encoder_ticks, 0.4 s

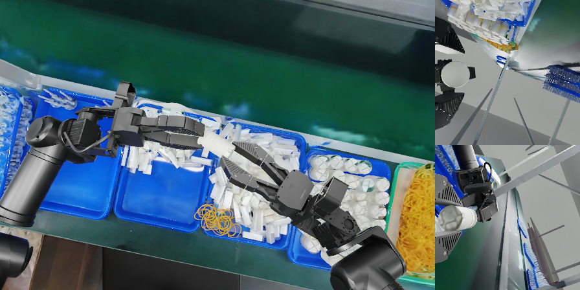R joints -19 -98 59 -123 -95 -23 31, 426 -216 284, 55 82 -17, 70 -57 -43, 37. L joints -50 10 -46 -46 162 69 31, 464 -151 270, -14 -99 -3, 36 -7 93, 58. Camera 424 -180 920, 3 -1 -100, -1 -100 1
1836,930,2714,649,972,1787,2397,37,1476,2167,1529,1526,3886,2832,2402,58

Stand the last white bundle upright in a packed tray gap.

1819,722,2699,582,906,1897,2417,26,1473,2177,1528,1533,3900,2846,2411,62
